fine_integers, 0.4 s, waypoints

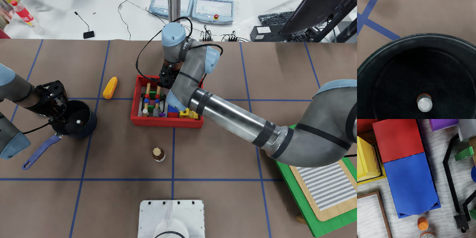R 619 -10 91, 0 0 -100, 31 95 0, 28. L 458 468 109, 0 0 -100, -87 -49 0, 53. Camera 188 -20 788, 36 -1 -93, 0 -100 1
61909,-989,9098,-4914,-31023,-61,2756,45796,46783,10923,27089,-15904,-33,5322

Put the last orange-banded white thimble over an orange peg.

61935,-989,9116,-4908,-31015,-65,2812,46698,44987,3522,27085,-15902,-52,3741
